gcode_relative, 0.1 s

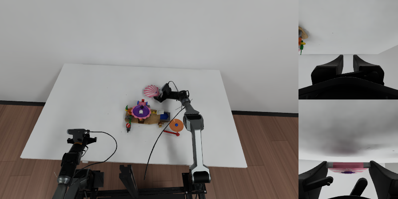R 603 -111 38, 46 71 -54, -84 54 0, 76. L 217 314 175, 81 7 -59, -7 100 2, 18. Camera -156 -22 1053, 57 -2 -82, 1 -100 3

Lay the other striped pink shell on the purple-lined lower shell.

T1 G91 G1 X-6.2 Y3.6 Z17.7 A-3.5 B-1.7 C0.6 S35.0
T2 G91 G1 X1.8 Y-9.6 Z4.1 A-5.8 B1.4 C1.4 S18.3
